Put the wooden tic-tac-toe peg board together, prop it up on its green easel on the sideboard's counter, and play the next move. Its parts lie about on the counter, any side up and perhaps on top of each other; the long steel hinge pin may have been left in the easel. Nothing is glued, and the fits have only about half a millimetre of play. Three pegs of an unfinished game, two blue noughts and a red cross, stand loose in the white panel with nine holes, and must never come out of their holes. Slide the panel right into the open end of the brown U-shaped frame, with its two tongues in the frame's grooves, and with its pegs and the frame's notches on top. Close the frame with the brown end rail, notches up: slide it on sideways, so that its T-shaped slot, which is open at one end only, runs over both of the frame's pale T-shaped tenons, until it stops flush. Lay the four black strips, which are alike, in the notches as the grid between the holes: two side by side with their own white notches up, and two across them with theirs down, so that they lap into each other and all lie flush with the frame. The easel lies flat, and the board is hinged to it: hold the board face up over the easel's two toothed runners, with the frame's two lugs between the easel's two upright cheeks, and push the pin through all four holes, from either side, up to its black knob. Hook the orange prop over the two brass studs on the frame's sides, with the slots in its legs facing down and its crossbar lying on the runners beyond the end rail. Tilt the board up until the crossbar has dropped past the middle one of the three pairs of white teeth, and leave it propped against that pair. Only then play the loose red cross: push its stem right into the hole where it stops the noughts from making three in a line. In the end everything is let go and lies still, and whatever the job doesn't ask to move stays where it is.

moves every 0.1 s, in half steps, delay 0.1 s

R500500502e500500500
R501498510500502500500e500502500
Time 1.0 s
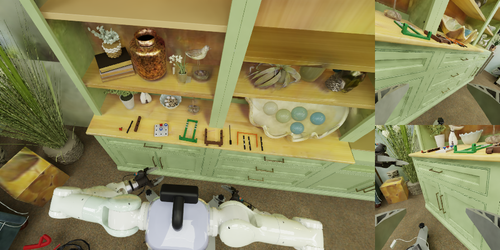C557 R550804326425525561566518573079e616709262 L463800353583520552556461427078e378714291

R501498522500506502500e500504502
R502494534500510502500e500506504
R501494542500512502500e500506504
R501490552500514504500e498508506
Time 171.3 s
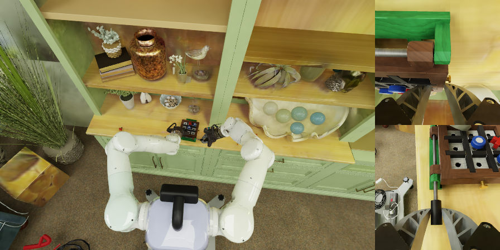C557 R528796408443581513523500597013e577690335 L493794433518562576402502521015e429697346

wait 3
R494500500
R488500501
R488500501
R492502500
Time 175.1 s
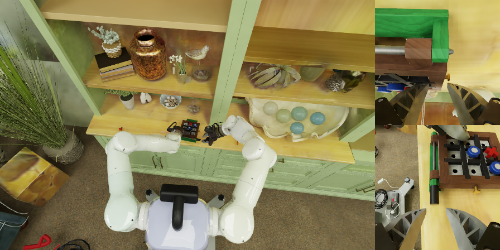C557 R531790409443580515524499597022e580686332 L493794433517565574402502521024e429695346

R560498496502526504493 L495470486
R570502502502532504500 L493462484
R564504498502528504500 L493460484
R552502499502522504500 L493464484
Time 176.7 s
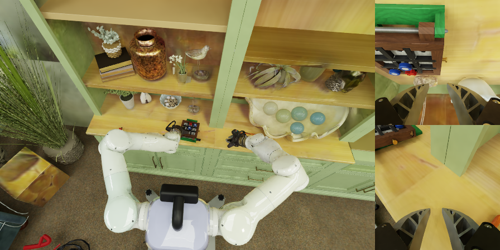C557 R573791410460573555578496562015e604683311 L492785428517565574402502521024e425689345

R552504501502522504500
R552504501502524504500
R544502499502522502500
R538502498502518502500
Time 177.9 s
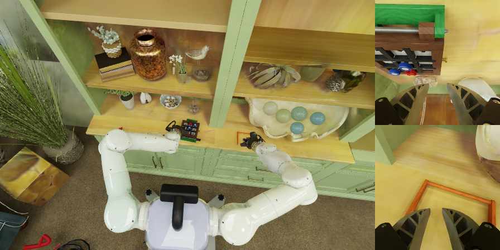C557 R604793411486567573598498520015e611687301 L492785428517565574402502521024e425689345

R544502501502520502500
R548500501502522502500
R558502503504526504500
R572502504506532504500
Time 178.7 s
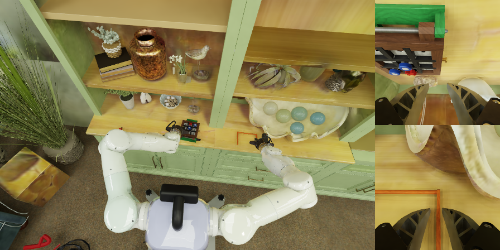C557 R625794412508564576599502488015e612691299 L492785428517565574402502521024e425689345

hold
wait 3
R503506510500500498500
R503514520
R499518524
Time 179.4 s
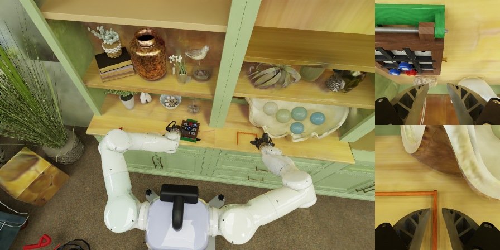C557 R625795414509564577599502488015e611692301 L492785428517565574402502521024e425689345

R501514518498500498500
R503516518
R501518522
R499518518500500498500
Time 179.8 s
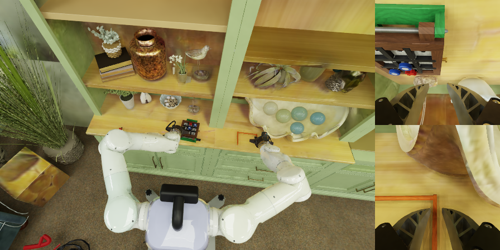C557 R626798417509564576599501487015e608694306 L492785428517565574402502521024e425689345

R501514518
R501514516
R499508510
R498502504
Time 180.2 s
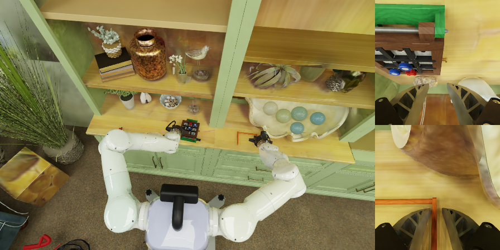C557 R626801420510564576599500487015e606696310 L492785428517565574402502521024e425689345

R498498502500500500485
R496500502500500500485
R496500502500500500495
R496500502
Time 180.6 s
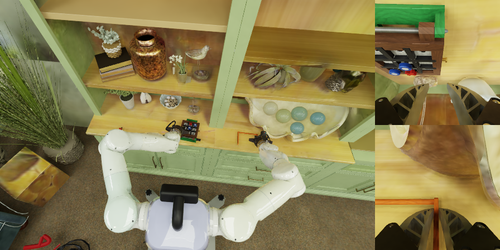C557 R626801420510564576599500487005e606696310 L492785428517565574402502521024e425689345

hold
R498492492
R497484484
R499480478
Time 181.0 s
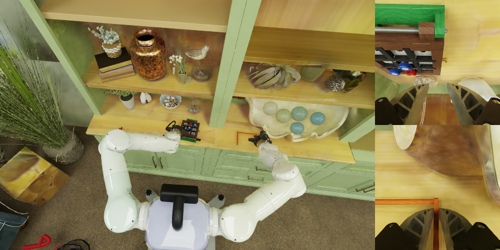C557 R626799419510564576599500487005e607695308 L492785428517565574402502521024e425689345

R499482476
R498482474
R501490484
R499490484
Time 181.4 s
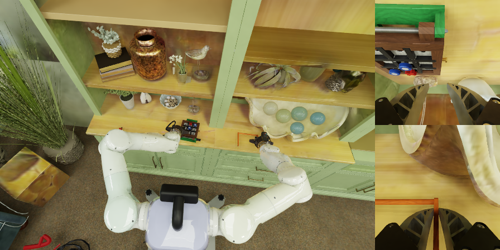C557 R625796415510564576599500487005e610692303 L492785428517565574402502521024e425689345

R497484478
R498482474
R499490484
R500498494
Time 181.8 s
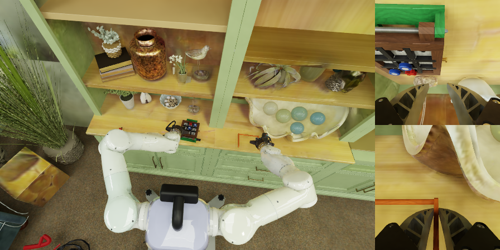C557 R625793412510564576599500487005e612690299 L492785428517565574402502521024e424689345

hold
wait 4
R477496491 L479494491
R453490483498500500496 L461490480
R414484477496500502496 L440486474
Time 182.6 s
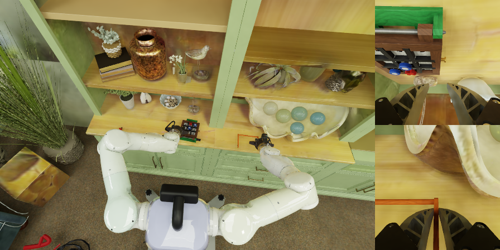C557 R621792409511565576599500486005e612689297 L489784426518565574402502521024e421687343

R394480472 L432484468
R374480477496500502496 L440484474
R373482484 L453488479
R388484505498498502496 L448486475
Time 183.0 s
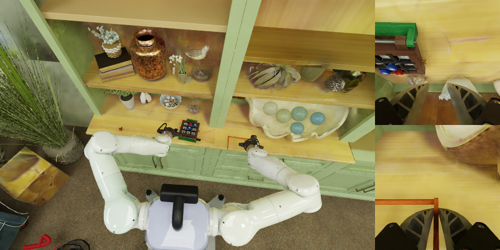C557 R599789405512567573599499484005e612686297 L478781421517565574402502521024e411683337

R413490513496500502496 L438484470
R433494518 L438484470
R437496520 L444486473
R433498522498500500496 L469492486
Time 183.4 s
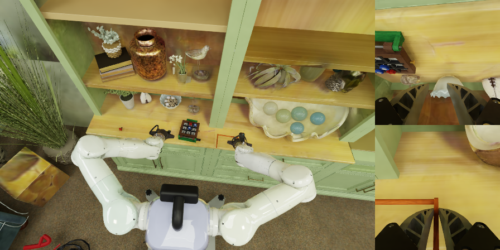C557 R585787407512568572599500484005e607684305 L467778415517565574402502521024e403681332

R423498527 L488498495
R429494526498500502496
R445498521
R439496526
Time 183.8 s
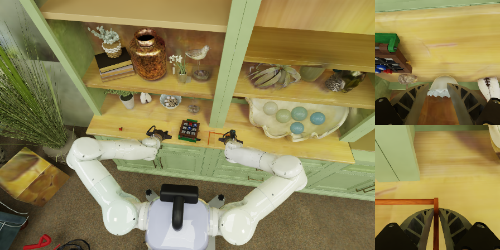C557 R572787412512570571599500483005e601683315 L466777415517565574402502520024e400680329

R426496528498500500496
R429496526
R443496523498500500496
R442500530496502500496
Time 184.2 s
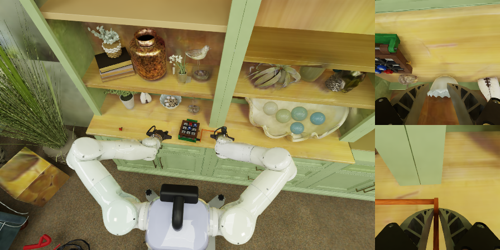C557 R559787416512571569598500483005e592684323 L466777415517565574402502521024e400680329

R428498540
R412500563498502502496
R405504580
R403504592498502502496
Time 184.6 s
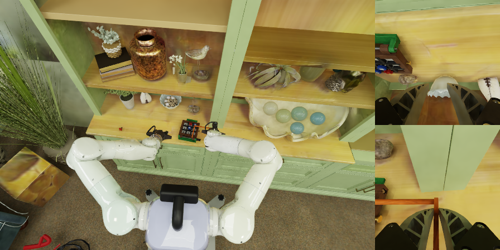C557 R543787428513573567598500481005e579687332 L466777415517565574402502521024e400680329

R411508593
R429506580498502502496
R444506563
R468512540
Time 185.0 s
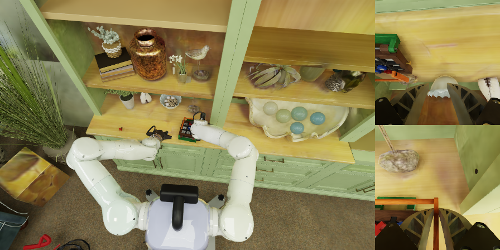C557 R529788443513574566598500481005e562694340 L466777415517565574402502521024e400680329

R481520521
R492516508
R496506502
hold
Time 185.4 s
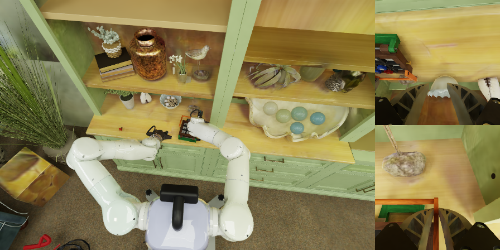C557 R527791446513574566598500480005e557698341 L466777415517565574402502521024e400680329

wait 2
R502504500498502506496
R508508498497502510496
R514510497495502512496
R512512495497502512496
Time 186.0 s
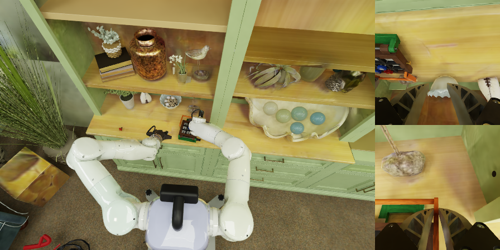C557 R528792446510576564598505479005e559698341 L466777415517565574402502521024e400680329

R504514498498500508496
R500516498
R498512498
R496506500
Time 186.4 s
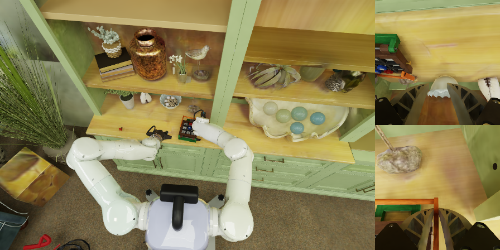C557 R529794445507577564597508479005e561699340 L466777415517565574402502521024e400680329

R492502502
R494500502
hold
R498502500500500496496
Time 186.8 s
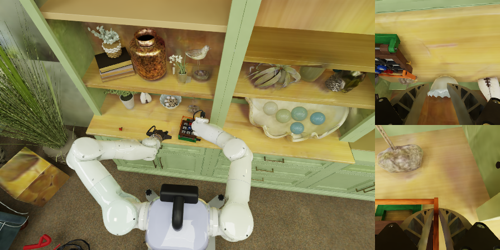C557 R528794446507577564598508480005e559700341 L466777415517565574402502521024e400680329

R498504500498500492496
R496506500497500490496
R498506500499500490496
R498504500502500492496
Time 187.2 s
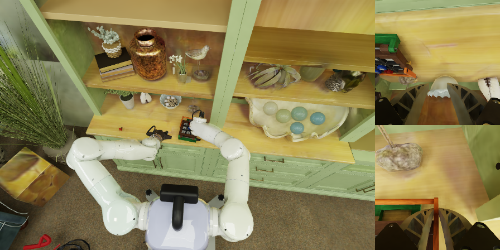C557 R528795446511577563598502479005e557700341 L466777415517565574402502521024e400680329

R498500500506500494496
R498496500510500495496
R498498496512500497496
R500496498512500497496
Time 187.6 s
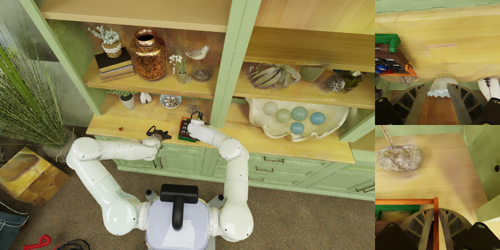C557 R527795446514572568598501479005e556700341 L466777415517565574402502521024e400680329

R500496498512500497496
R502494498514500497496
R502496498514500497496
R500496498512500495496
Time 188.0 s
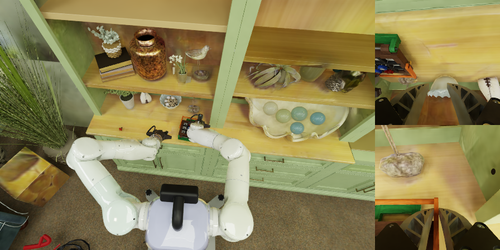C557 R527793446515565575598501479005e558701341 L466777415517565574402502521024e400680329

R502496498512500495496
R500498496512500497496
R500500494512500497496
R500504496508500498496
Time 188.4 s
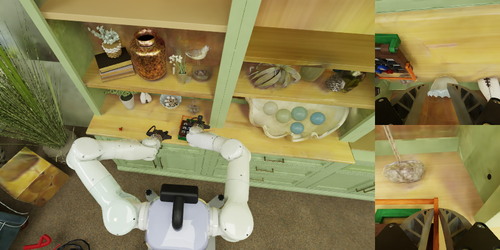C557 R527792446517557580598501479005e558701341 L466777415517565574402502521024e400680329

R500508496506498498496
R500508498
R500512498
R500510500
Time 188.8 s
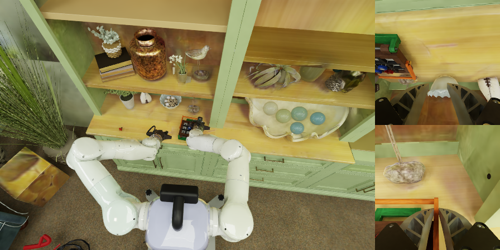C557 R527793446516555582598501480005e558702341 L466777415517565574402502521024e400680329

R500506500
hold
hold
hold
R500502498498500500514
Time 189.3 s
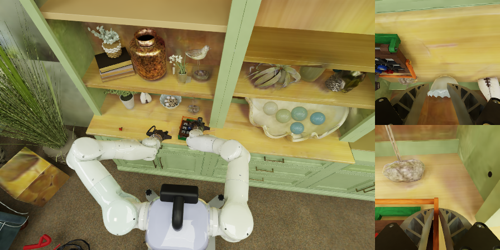C557 R527794446516555582598501480005e558703341 L466777415517565574402502521024e400680329

R500502498498500500510
R500500500500502500507
hold
hold
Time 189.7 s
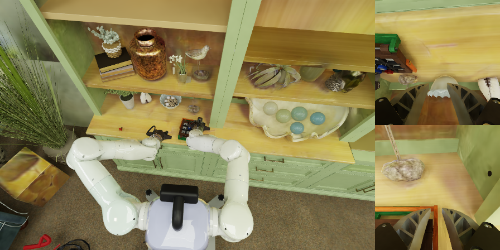C557 R527794445517555582598500480015e557703341 L466777415517565574402502521024e400680329

hold
R500490496
R499480490
R497466484
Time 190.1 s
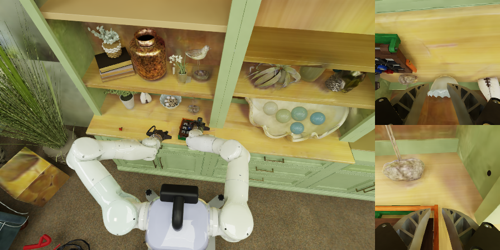C557 R527793444517556581598500479015e558701341 L466777415517565574402502521024e400680329

R497460482
R495460482
R495462482
R495478488
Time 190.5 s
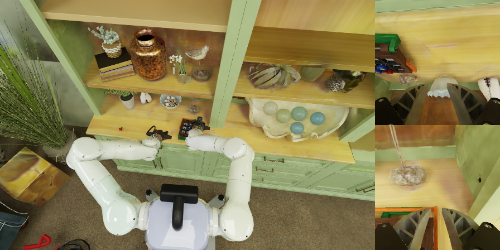C557 R527785441517556581598500479015e561696340 L466777415517565574402502521024e400680329

R498492496
hold
hold
hold
R499500490498490498510 L515506513494500500500
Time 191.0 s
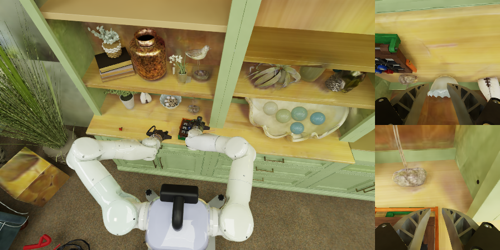C557 R526784440517555581598501479015e563694340 L466777415517565574402502521024e402680330

R499500482496480498510 L532510528488500503500
R502502472492470496506 L555512549482502505500
R500502464490466495500 L569516556478502505500
R502500468492470496500 L563512554482500505500
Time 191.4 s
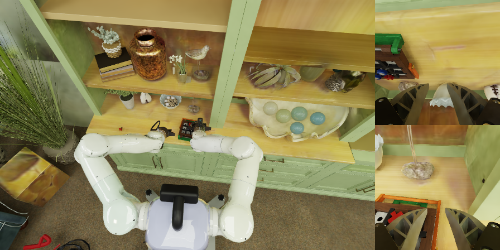C557 R525785435502559580600498499024e569690338 L473781422515575564402502520024e410680336

R501500476496476498500 L555510543486502503500
R503502476496478496500 L546510537486502503500
R498502472494474496500 L544510535486500505500
R500500474494474496500 L557514547482500505500
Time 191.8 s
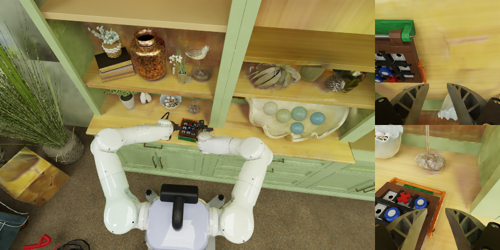C557 R524785430488562577598497517024e576685334 L482783430513582556402501521024e424683343

R503500476494478496500 L571518556478500505500
R501502476494478496500 L567514552482500503500
R501502476494476496500 L561512540486500503500
R503502476494476496500 L533508520492500502500
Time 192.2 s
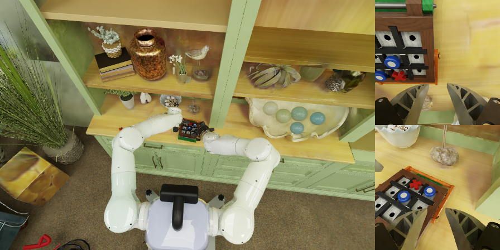C557 R524785425477566571594496534024e581681331 L492787439509590543402500520024e440688348

R503500476494476496500 L518502507
R503500476494478496500 L506502500
R503502478494478496500
R500502474494476498500
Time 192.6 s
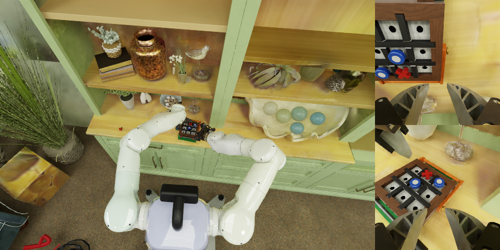C557 R523785419466570563586497550024e584678328 L495787440509590543402500521024e446691348

R505500476494474496500
R507500480494478496500
R505500484496480496500
R504502474494474496500
